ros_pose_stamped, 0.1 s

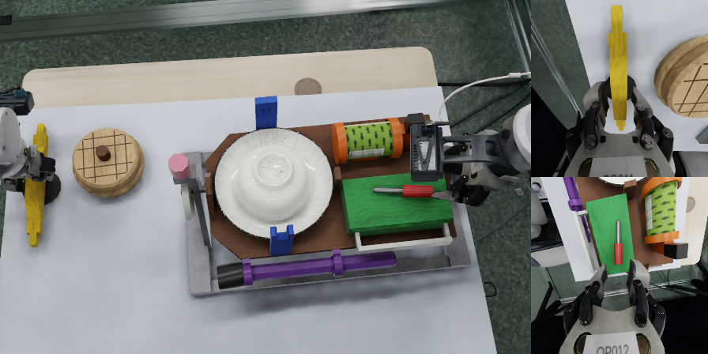R 429 -203 205, 7 43 -90, 99 -15 1, 35. L 555 426 29, 18 1 -98, 0 -100 -1, 40. Camera 129 62 1014, 37 -3 -93, -7 -100 0
right_pose: {position: {x: 0.4288, y: -0.2029, z: 0.2052}, orientation: {x: -0.739, y: -0.635, z: -0.173, w: 0.142}}
right_gripper: {position: 0.0351}
left_pose: {position: {x: 0.5553, y: 0.4256, z: 0.0292}, orientation: {x: -0.996, y: 0.000, z: -0.090, w: 0.004}}
left_gripper: {position: 0.0404}

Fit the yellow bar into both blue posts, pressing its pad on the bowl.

right_gripper: {position: 0.0341}
left_gripper: {position: 0.0366}
